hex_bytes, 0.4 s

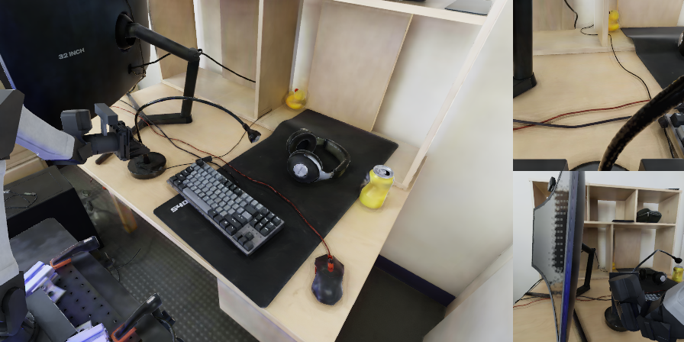R -329 539 715, 71 25 66, 69 -2 -73, 12. Camera 608, 2 65 76, 100 -4 0

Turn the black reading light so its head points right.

7FF7FD80B781812813FFF
